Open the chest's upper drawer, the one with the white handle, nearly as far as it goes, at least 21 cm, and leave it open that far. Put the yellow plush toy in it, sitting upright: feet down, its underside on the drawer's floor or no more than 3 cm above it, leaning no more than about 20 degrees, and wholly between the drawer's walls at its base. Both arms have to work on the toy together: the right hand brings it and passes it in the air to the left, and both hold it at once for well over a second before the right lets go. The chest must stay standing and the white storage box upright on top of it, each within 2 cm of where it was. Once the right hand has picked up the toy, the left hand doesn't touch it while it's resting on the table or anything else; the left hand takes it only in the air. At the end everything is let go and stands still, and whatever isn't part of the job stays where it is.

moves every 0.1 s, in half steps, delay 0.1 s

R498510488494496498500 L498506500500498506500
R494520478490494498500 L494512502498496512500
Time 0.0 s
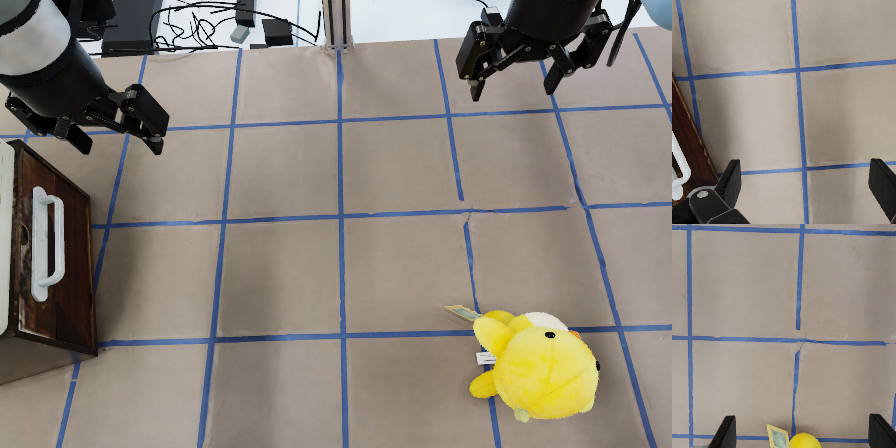C565 R550612339501600501600499504088 L431612325500600505600500493088

R486550444474482492500 L486528502496492528500
R480578412460472488500 L478542504494488544500
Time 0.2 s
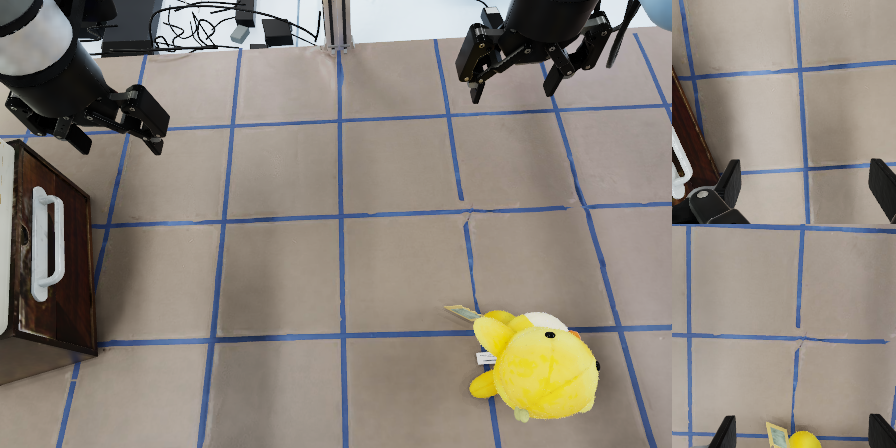C565 R550613338502600500600498505088 L430613325498600505600502494088

R472604380446462484500 L470558506492484560500
R468622358434456482500 L464570508490480574500
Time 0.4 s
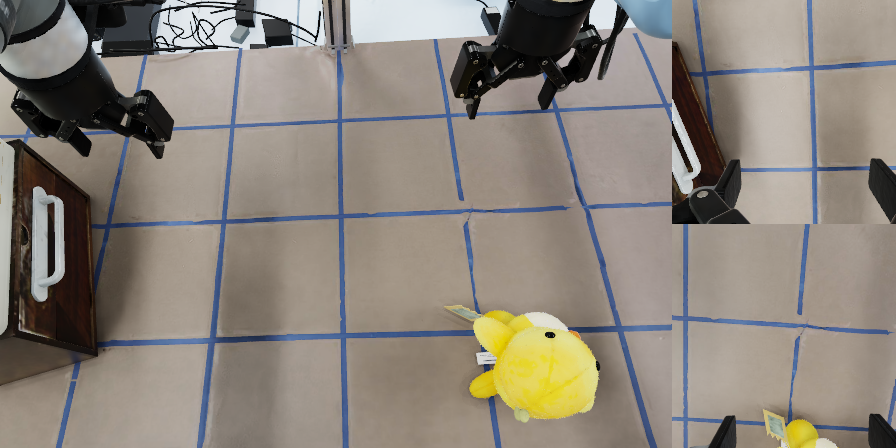C565 R549617333504600493599497511088 L429615325490599504599510496088

R466632346428452480500 L460576508488478582500
R464638338424450480500 L458580508488478586500
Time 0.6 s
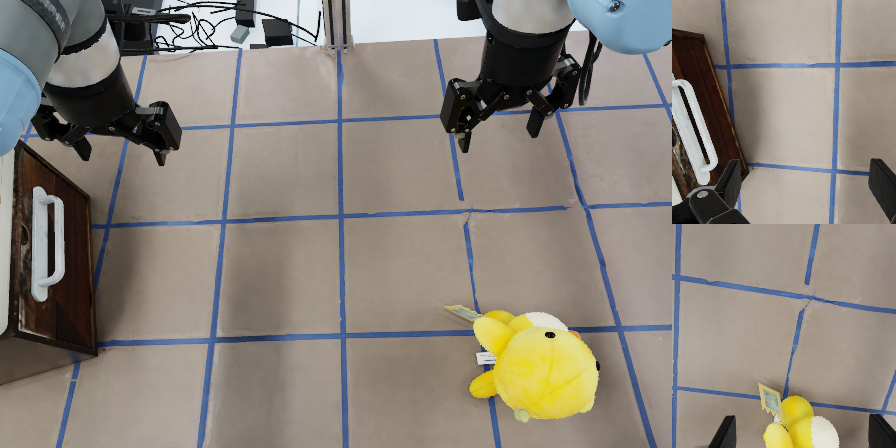C565 R547624325509598481598495520088 L427619325476597501597524500088

R466636340426450480500 L456580510488476592500
R466632344428450480500 L456582512488476594500
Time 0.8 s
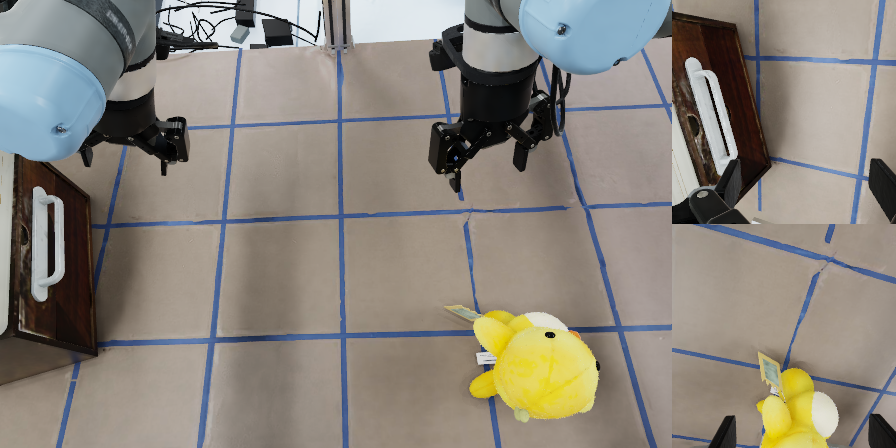C565 R545632316516593467595495530088 L424624326459591496591541504088

R474608372442460482500 L456582512488476596500
R480584398454468486500 L458580512488478594500
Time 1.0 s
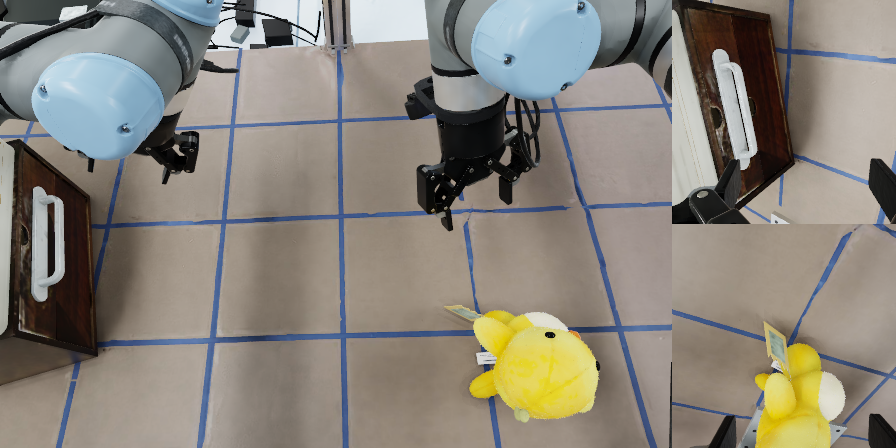C565 R543641307523586455591497541088 L421629326443581491581558507088

R486554434470480490500 L462574512488480588500
R492532460482488494500 L466570512490482582500
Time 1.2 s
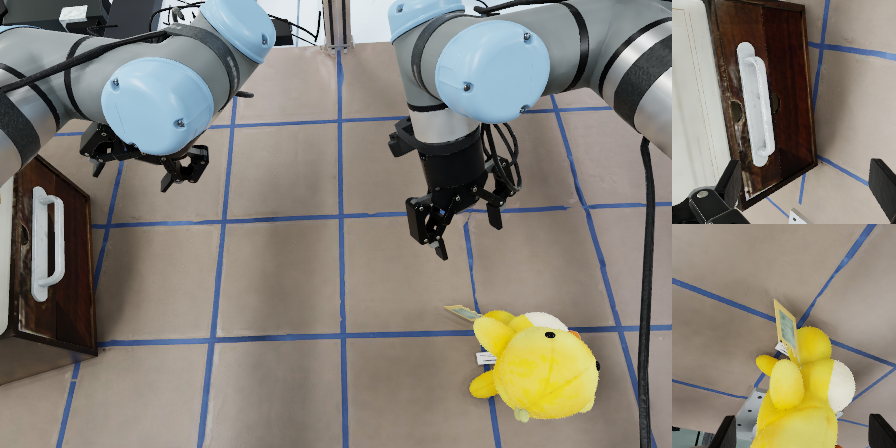C565 R541646300529580448588498548088 L419635326428568485568573509088

R496516478490494498500 L474556510492486566500
R498508490494496498500 L480544508494488552500
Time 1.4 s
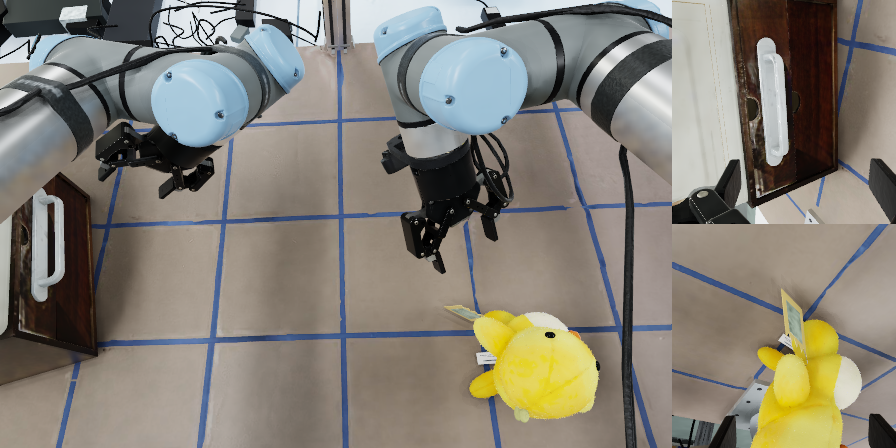C565 R541648297532578446587499550088 L416639327418554480553584510088

R500504494 L488528506496494534500
L492518504498496522500
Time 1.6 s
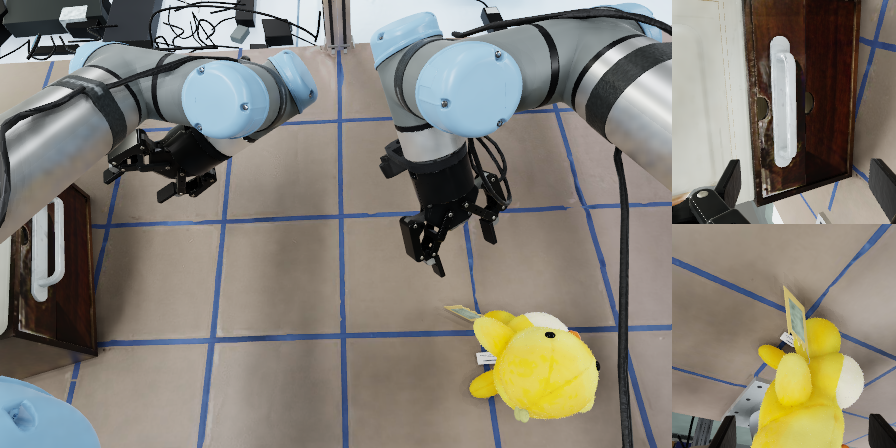C565 R541649296533577445586500551088 L415642327413544477543590510088

L496510504498498512500
L498504502
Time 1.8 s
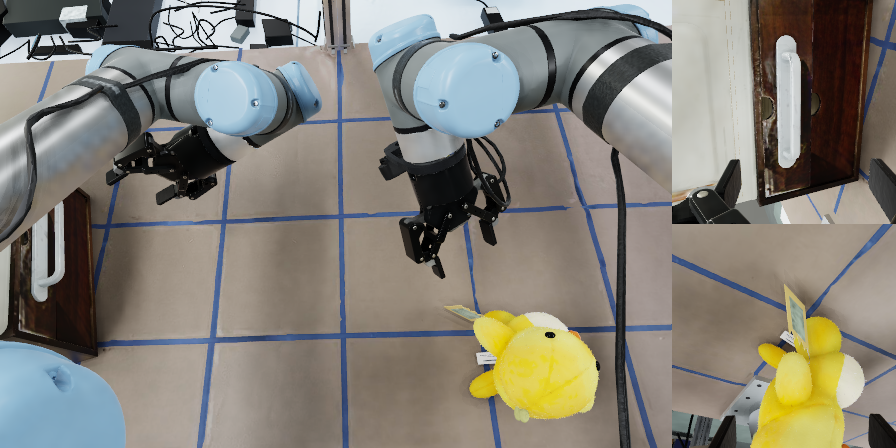C565 R541649296533576445586500551088 L414643328411539476538592510088

hold
hold
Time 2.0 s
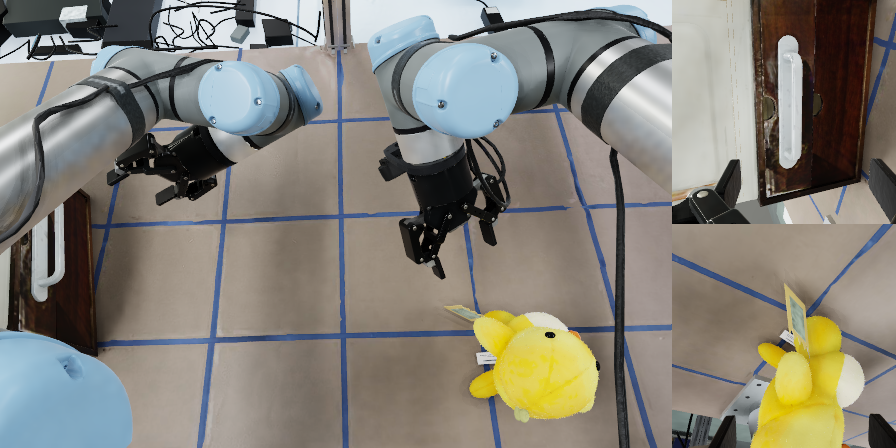C565 R541649296534576444586500551088 L414643328411538475536593510088

hold
hold
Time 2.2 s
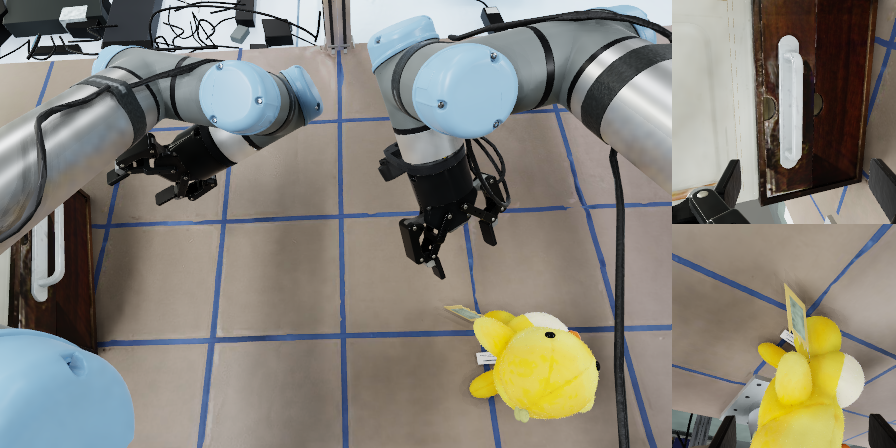C565 R541649296534576444586500551088 L414643328411537475536593509088

hold
hold
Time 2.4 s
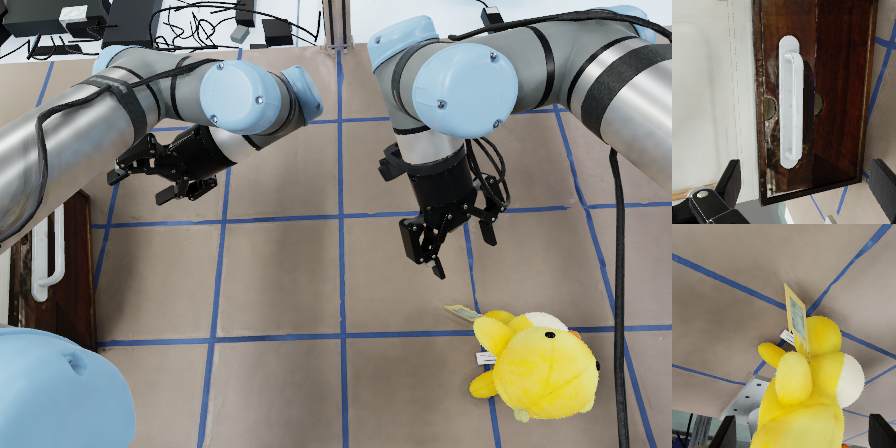C565 R541649296534576444586500551088 L414643328410537475536593509088

R502508496 L490506498500500500460
R506516490502498502500 L478510494500500500460
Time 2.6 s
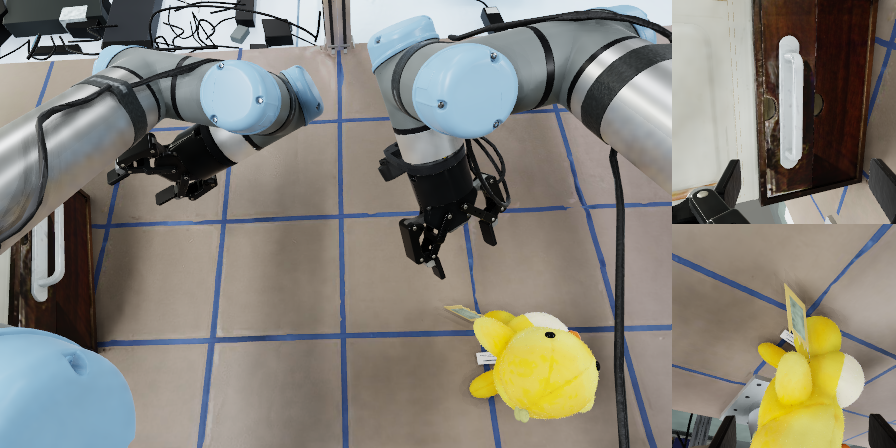C565 R541649296534576445586500551088 L414643328410537475536593509088

R518540470500494502500 L444524486500500500460
R530564450500490500500 L414536476
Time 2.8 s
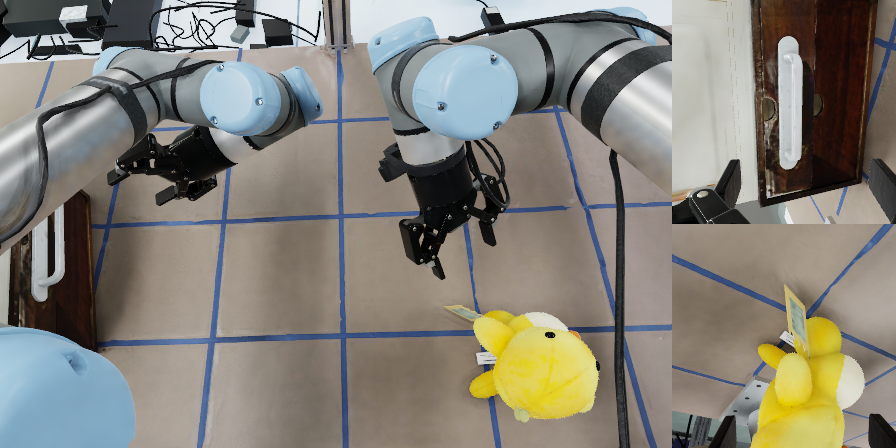C565 R541650296533576445586500552088 L413644328410537476536593509082

R542588432500488500500 L382548468500500498461
R550604420500486500500 L358558462500500500477
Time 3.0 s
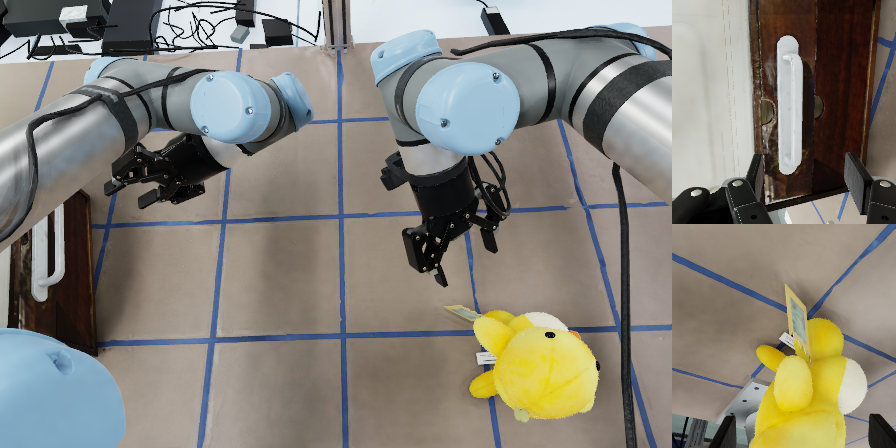C565 R542653293534577445585500553088 L409646327410537476536593509054

R552608416500488500500 L346562458500500500489
R552608418500490500500 L340564454500500500488
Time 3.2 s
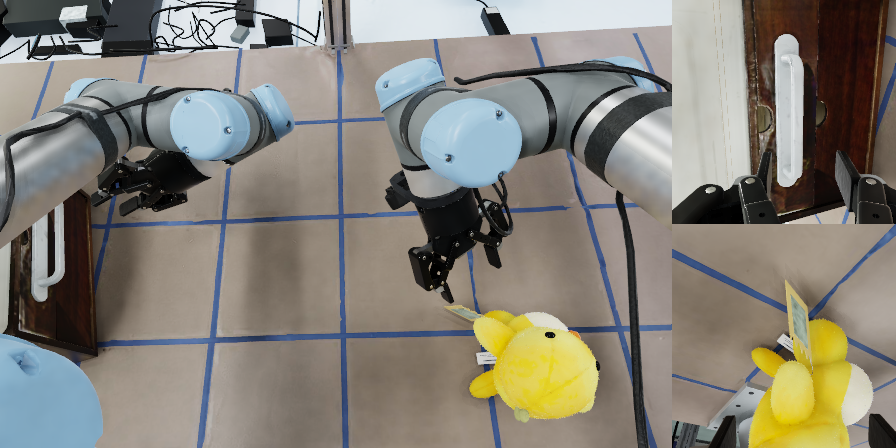C565 R545659289536577446583500556088 L401649325410537476536593509043

R546596428500494500500 L360556458
R542584438 L378546462
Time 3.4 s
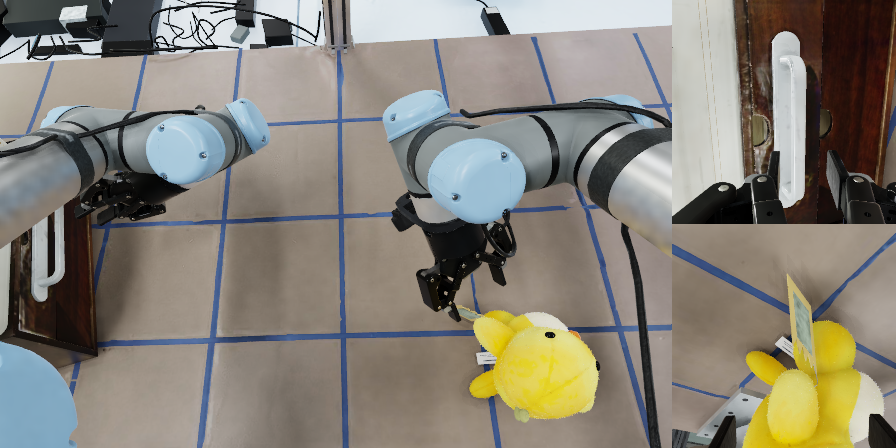C565 R548666284537577447582500557088 L391653322410537476536593509036

R532562454500498500460 L410534470
R524544466500498500460 L436522478
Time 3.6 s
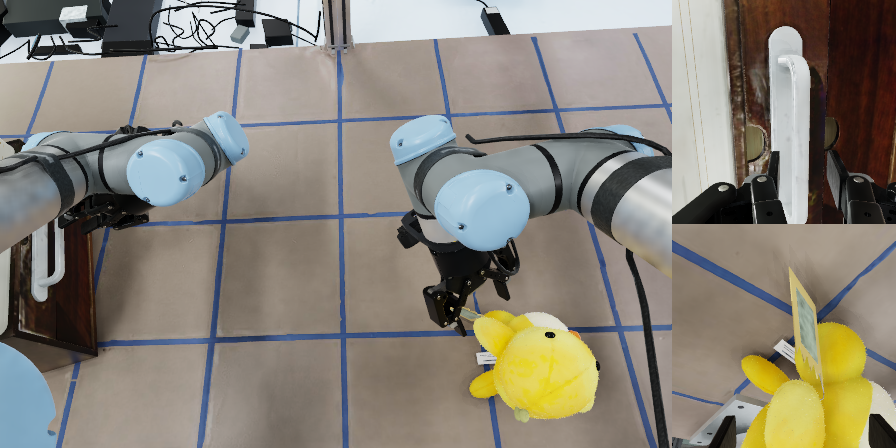C565 R550670281537577448581500558088 L385656321410537476536593509037

R514528478500500500460 L462514486502498500494
R508516488 L478506492502498500494
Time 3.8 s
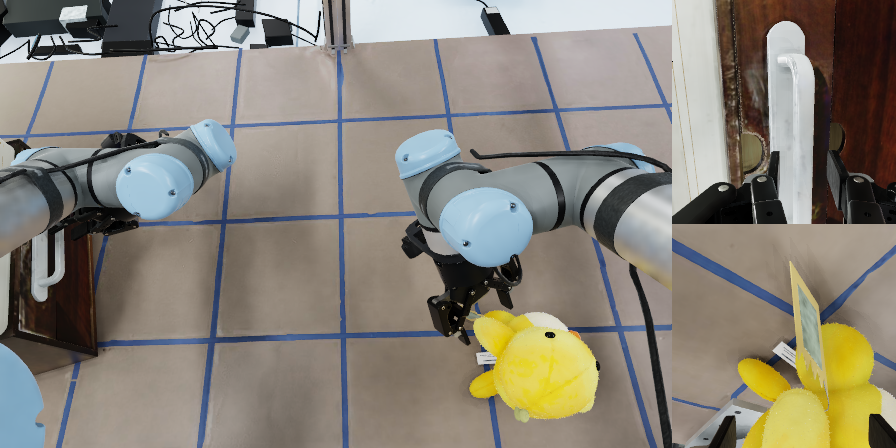C565 R552674278538577448581500558083 L380658319410537476536593509037

R504508492500500500460 L490502496502500500464
R502504496500500500460 L494500498500500500464
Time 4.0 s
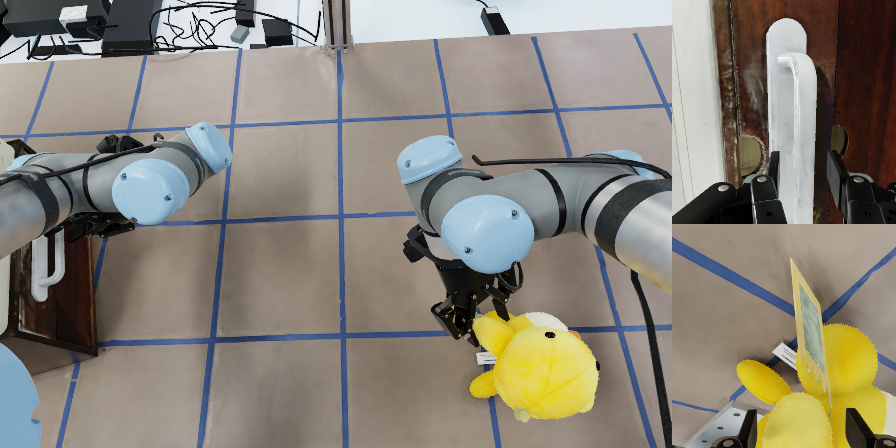C565 R553675277538577448581500558055 L378659319411537476536593510034

R502502498500500500460 L498500498500500500469
R502500498500500500460 L498500498500500500470
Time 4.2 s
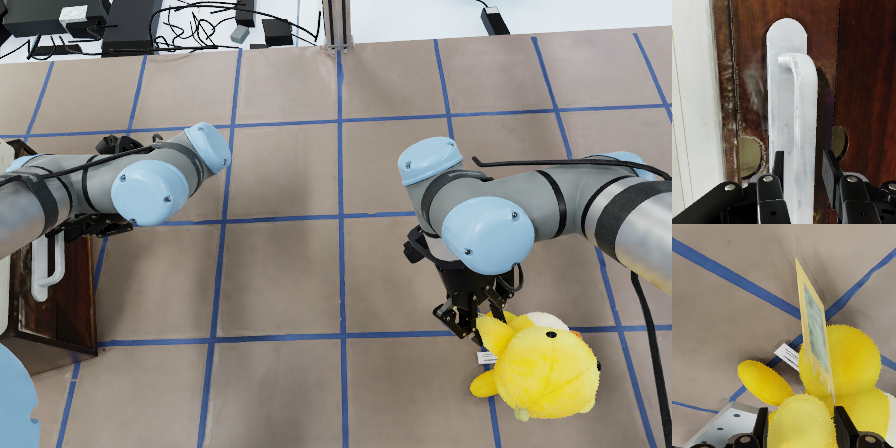C565 R553676277537577448581500558046 L378659319410537476536593510024

R502500498500500500460 L498500498500500500483
R502500498500500500460 L498498498500500500486
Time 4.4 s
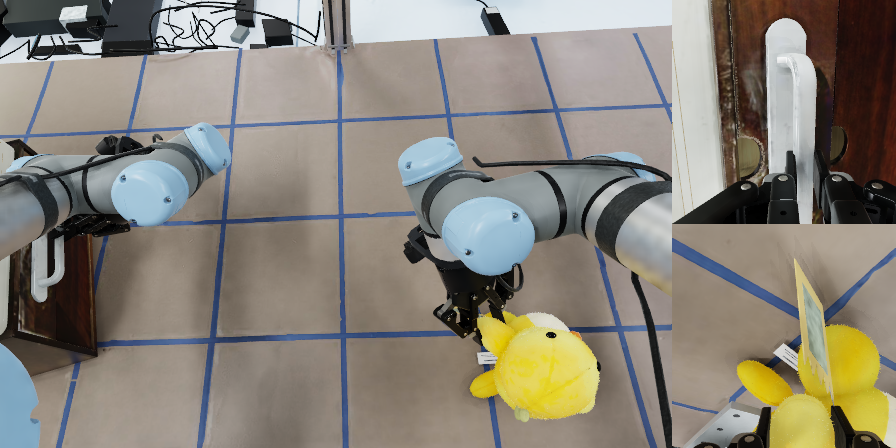C565 R553676277537577448581500558044 L378659318411537476536593510015

R500500498500500500460 L498498498500500500486
R500500500500500500460 L498498498500500500486
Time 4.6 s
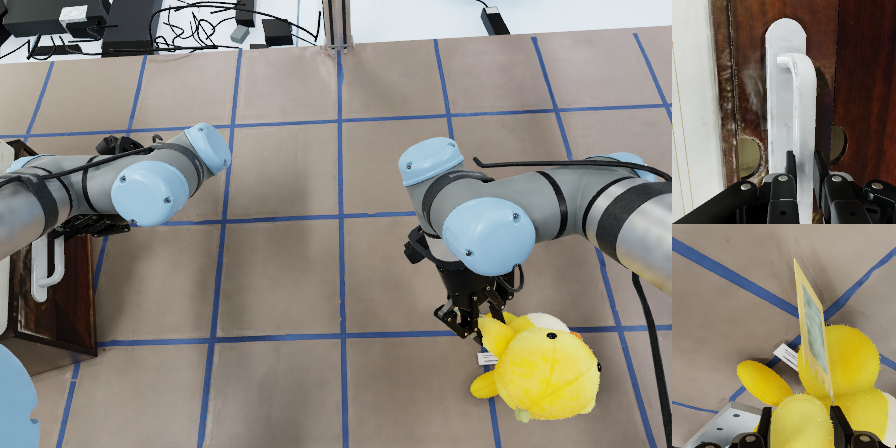C565 R553676277537577448581500558043 L378659318411537476536593510015

hold
hold
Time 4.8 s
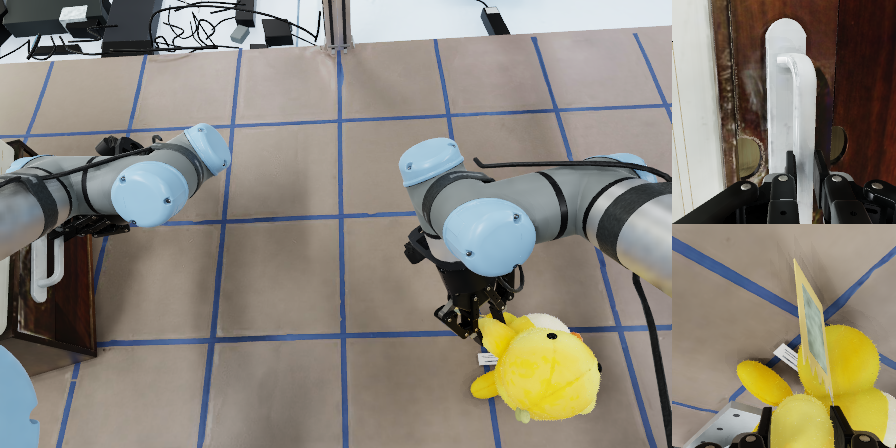C565 R553676277537577448581500558043 L378659318411537476536593510015

hold
R500492500 L504498502
R500484500 L510498504
R498464502500502500490 L532498510
R494446504500506500490 L556498516
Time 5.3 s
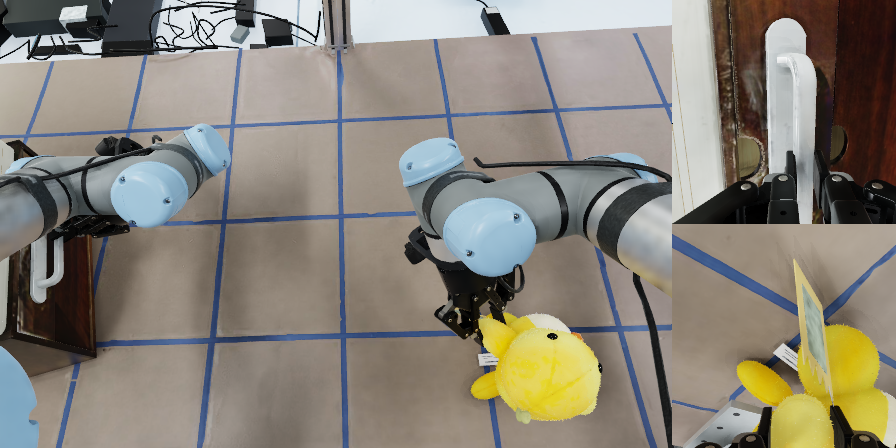C565 R553675277538577448581500558043 L378659318411537475536593509015

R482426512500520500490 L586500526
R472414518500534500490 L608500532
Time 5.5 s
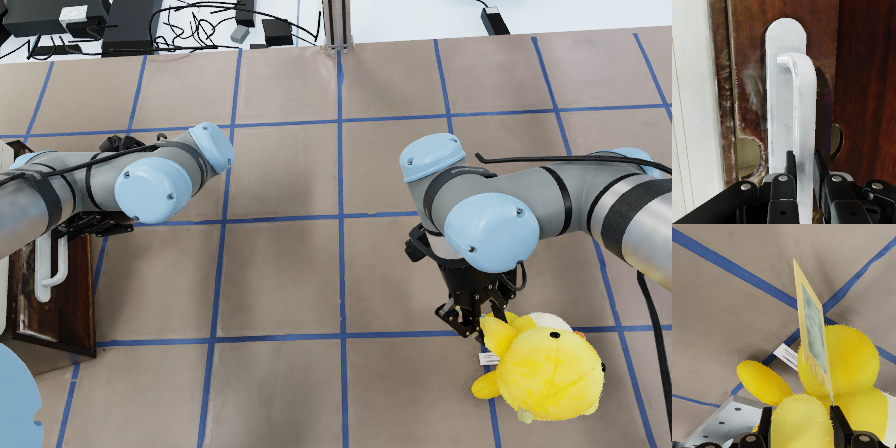C565 R553672277537577447582500558040 L381659319411537475536593509015

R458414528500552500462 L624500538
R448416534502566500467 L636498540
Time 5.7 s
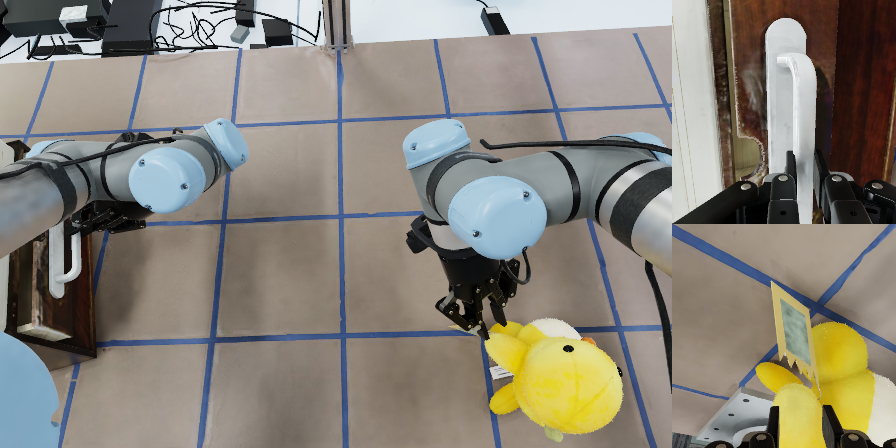C565 R551668278534577445585500553030 L386659320411537475536593509015

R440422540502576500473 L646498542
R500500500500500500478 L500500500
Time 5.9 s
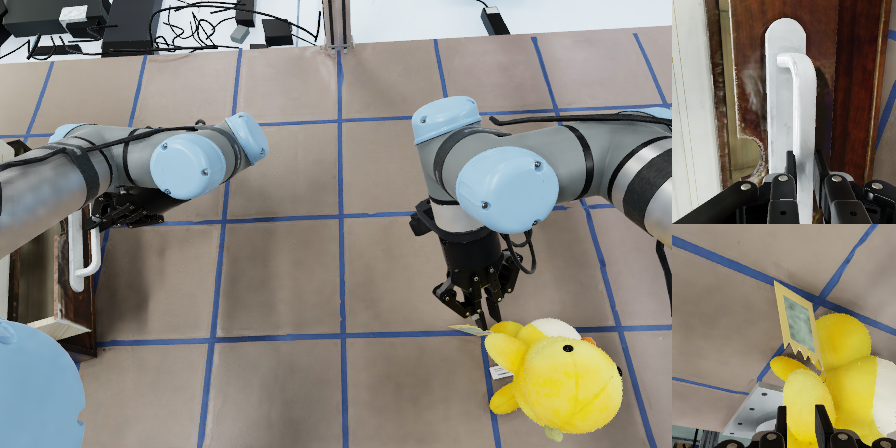C565 R548663279527577442591500541015 L394659323411538475536593510015

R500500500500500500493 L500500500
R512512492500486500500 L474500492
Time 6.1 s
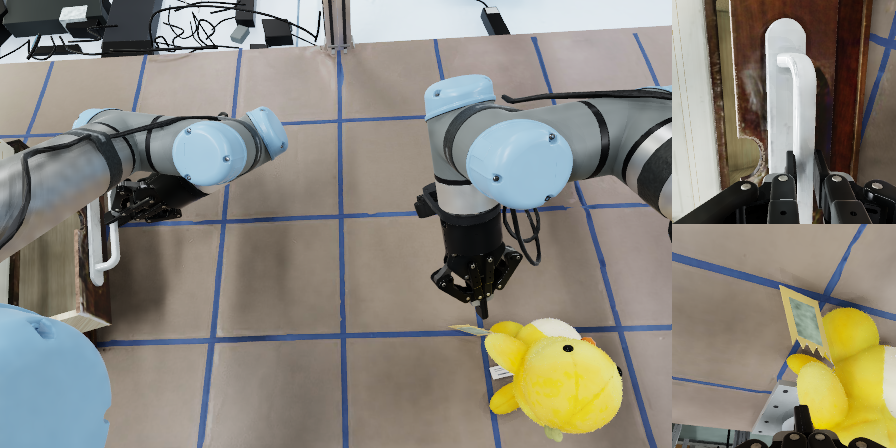C565 R546660281521577440594500533000 L399659324411538476536593510015

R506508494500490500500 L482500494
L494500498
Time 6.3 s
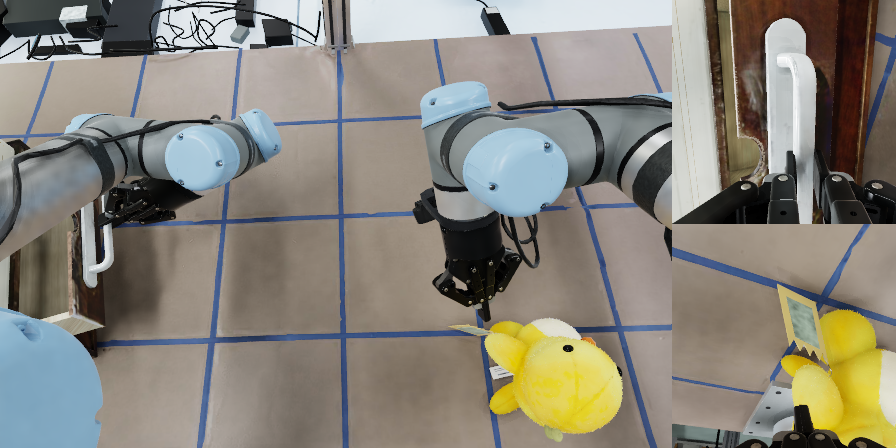C565 R547661280523577440593500537000 L397659323411537476536593510015

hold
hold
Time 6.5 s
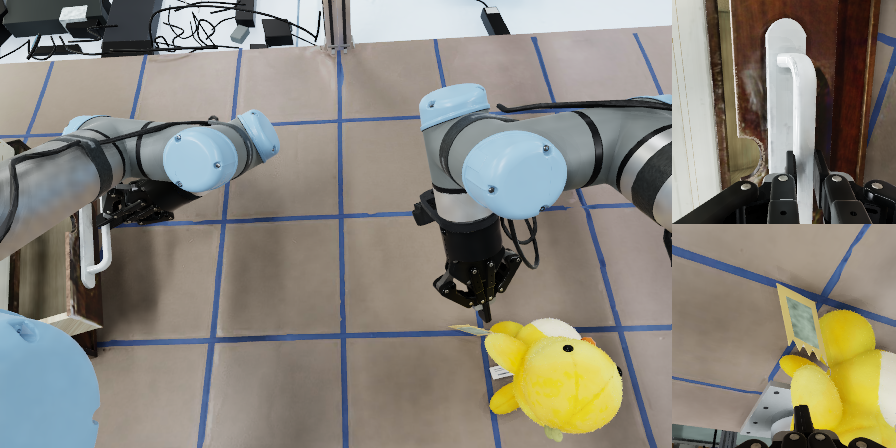C565 R547661280524577441593500537000 L396659323411537476536593510015

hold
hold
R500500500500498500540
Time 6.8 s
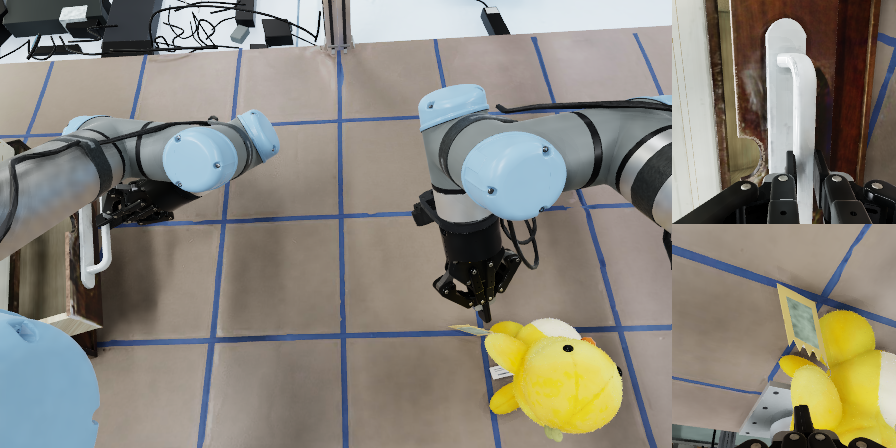C565 R547661280524577441593500538000 L396659323411537476536593510015

R502500500500494500540
R504502498500484500540
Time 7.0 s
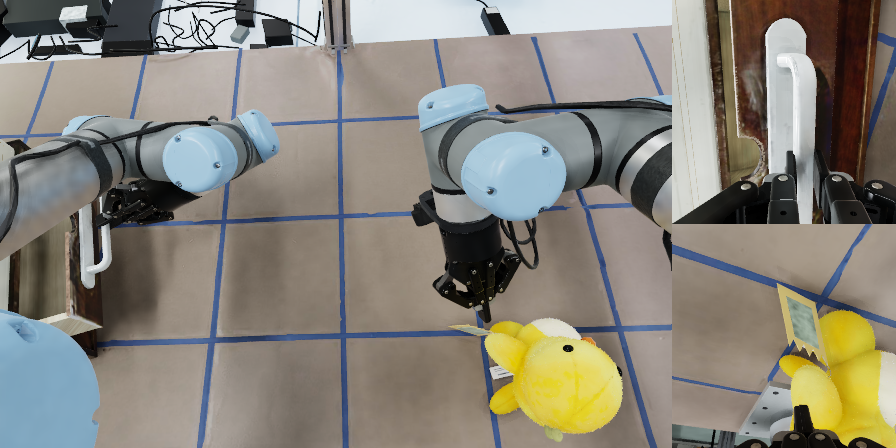C565 R547661280525577441592500538000 L396659323411537476536593510015

R506504496500474500540
R508506492500464500540
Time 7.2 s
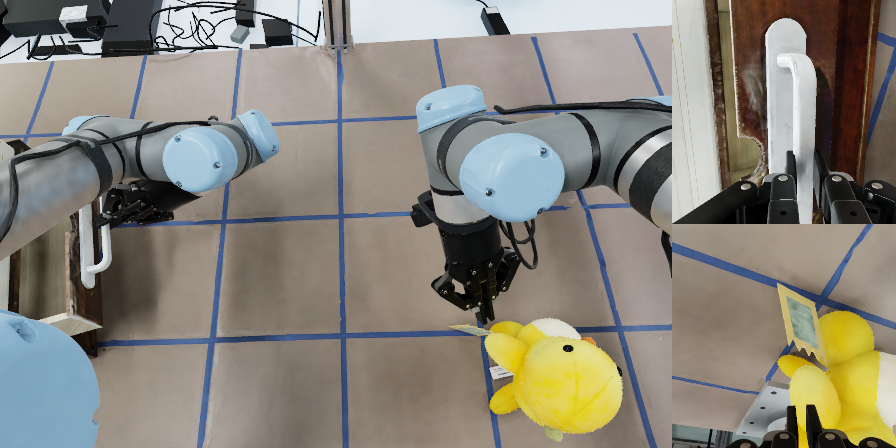C565 R548662280526577442591500541018 L396659323411537476536593510015

R508508490498456498540
R510510490498450498540
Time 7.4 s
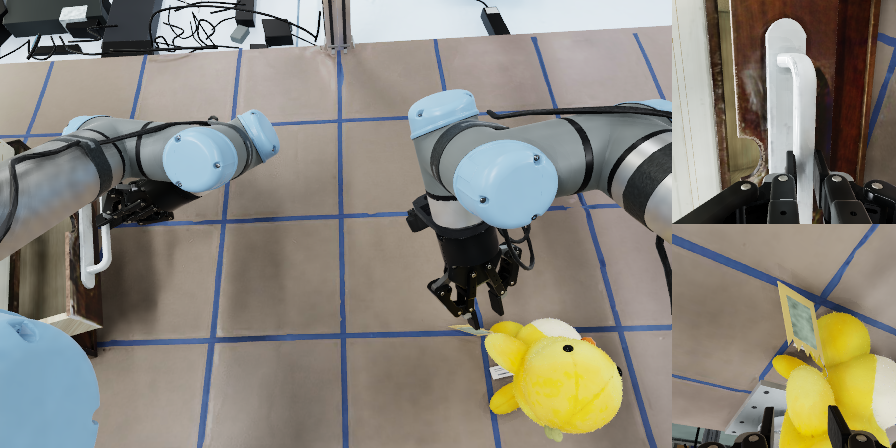C565 R548662279530577444588500547040 L396659323411537476536593510015

R510510488498446498540
R516520484500450500540
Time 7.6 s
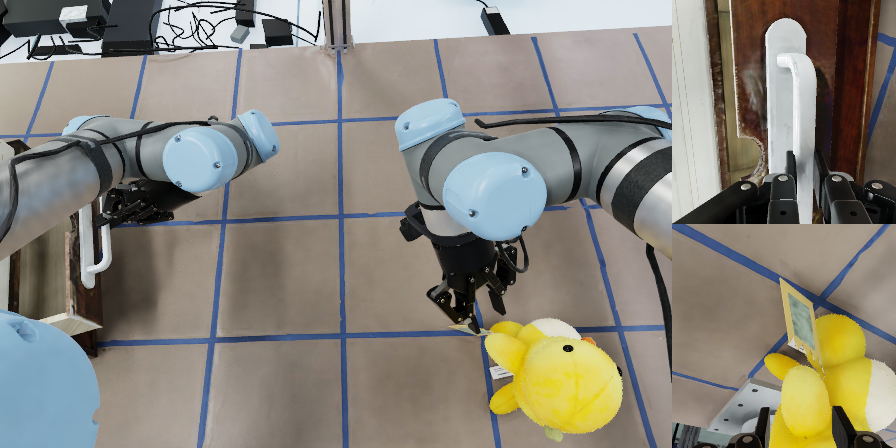C565 R549662279536577447583500556052 L396659323411537476536593510015

R522530478500456500529
R532548470500466500515
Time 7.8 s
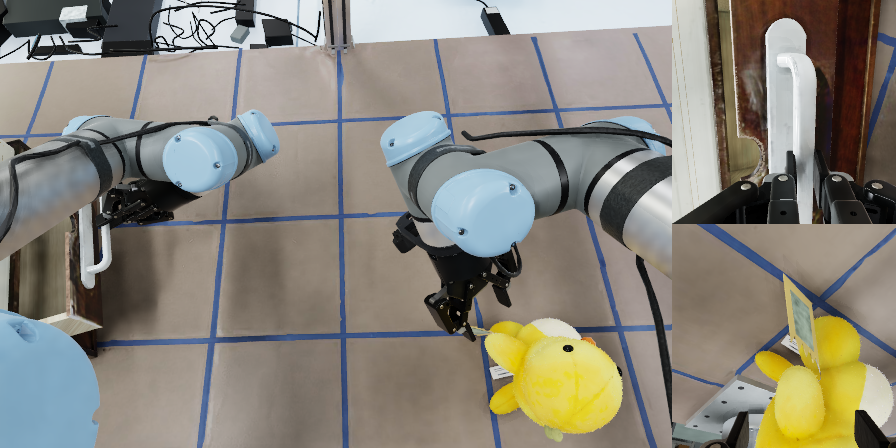C565 R549663278542577451576500565077 L396659323411537476536593510015

R540562464500476500508
R544566462500484500505
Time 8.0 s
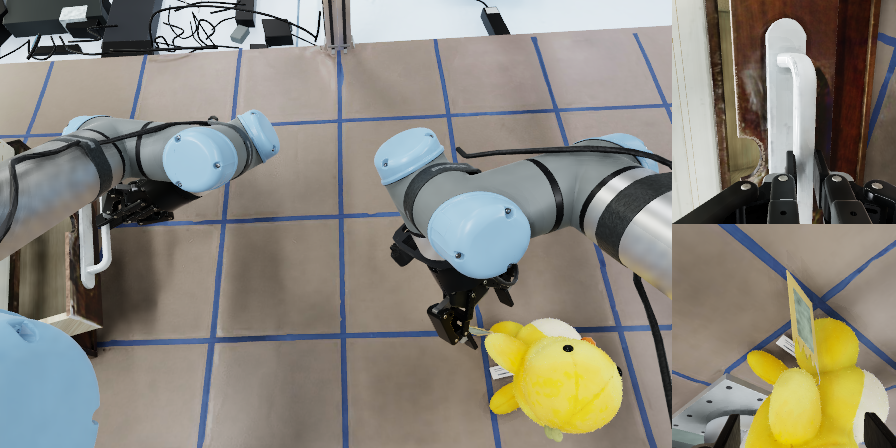C565 R551666276545577455571500570085 L396659323411537476536593510015

R544566462500492500500
R536552470500496500460
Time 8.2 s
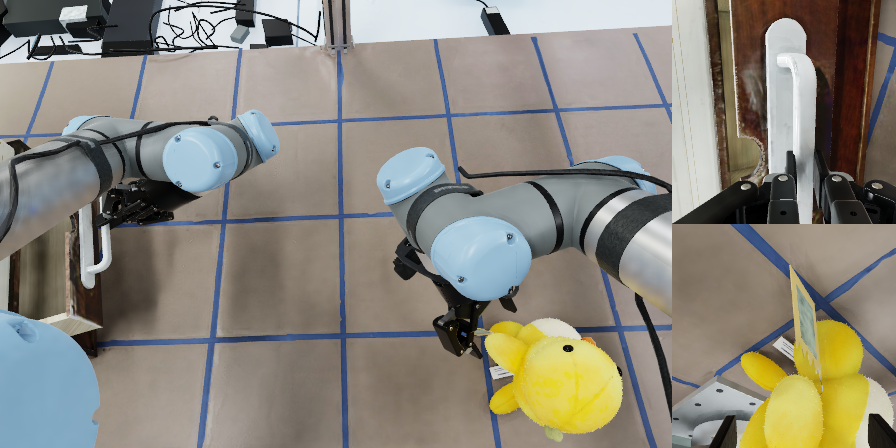C565 R553670274547577456568500573087 L396659323411537476536593510015

R526540478500498500460
R516526486500500500460
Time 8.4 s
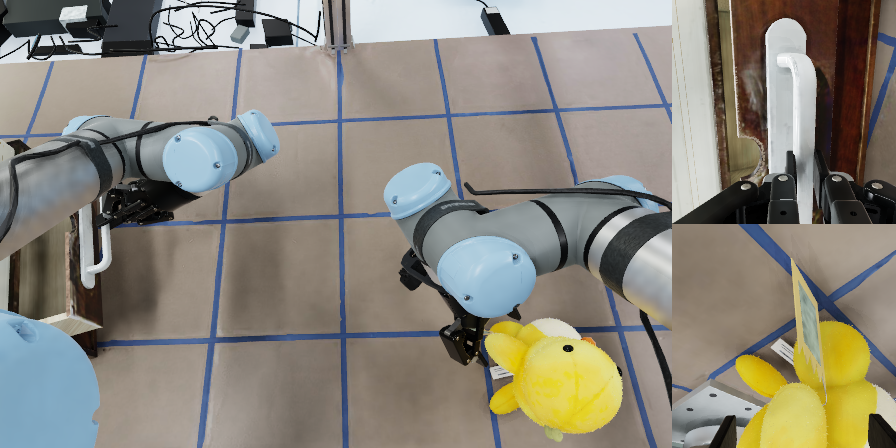C565 R556673272548577457567500574087 L396659323411537476536593510015

R510514492
R506508496500500500460
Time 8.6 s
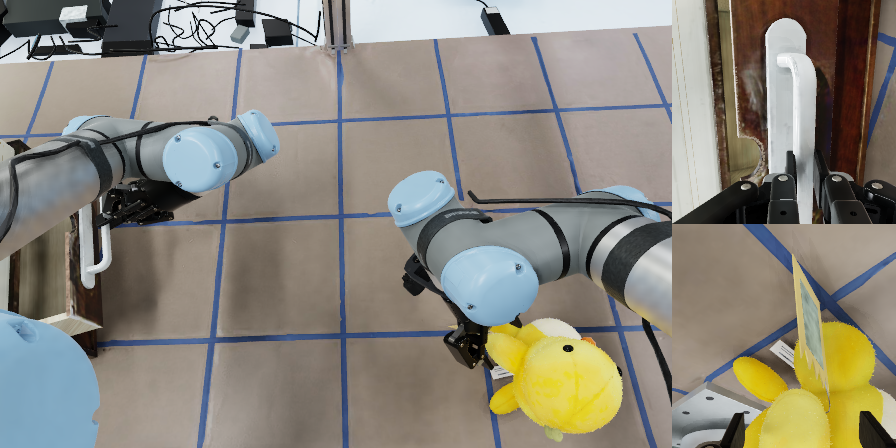C565 R557675271548577457567500574070 L396659323411537476536593510015

R504504498500500500460
R502502500500500500460
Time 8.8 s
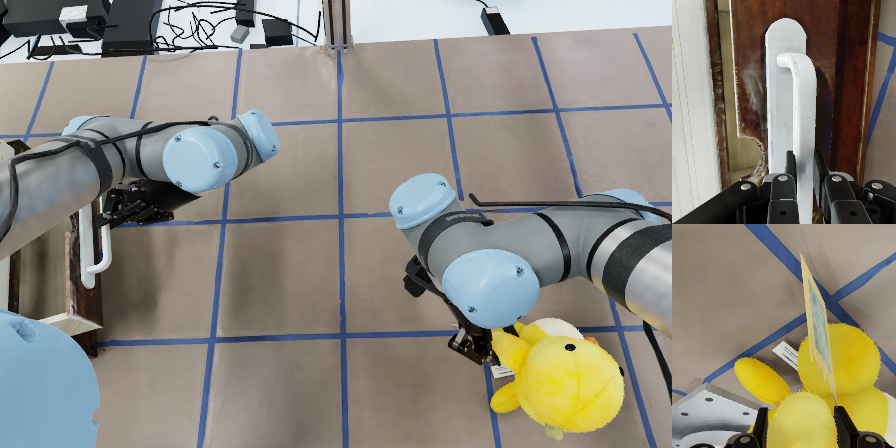C565 R557676271548577457567500574048 L396659323411537476536593510015

R502500500500500500460
R500500500500502500460
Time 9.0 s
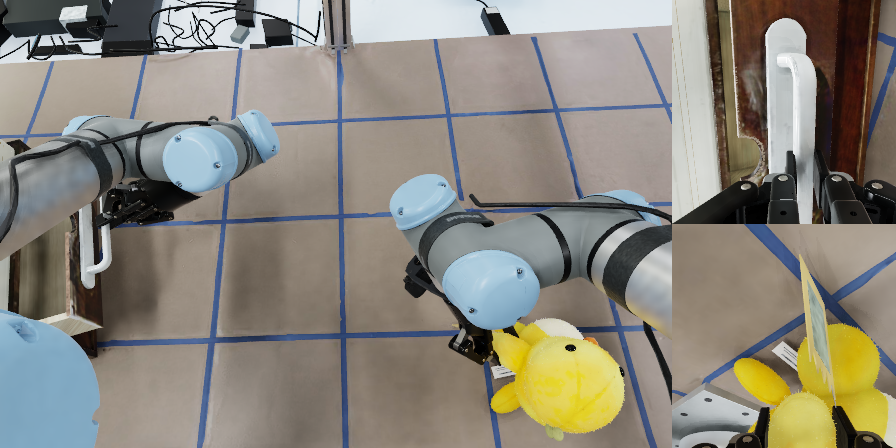C565 R557676271548577457567500574045 L396659323411537476536593510015

R500500500500502500460
R500500500500500500460
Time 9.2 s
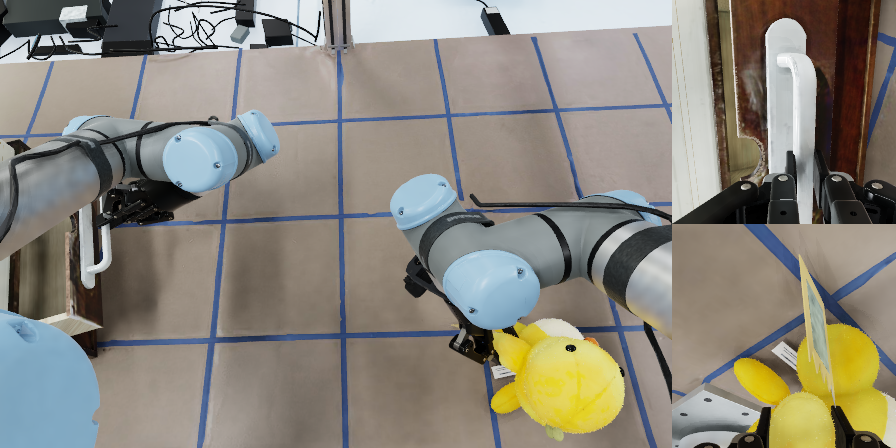C565 R558676271548577457567500574044 L396659323411537476536593510015

R500500498500500500460
hold
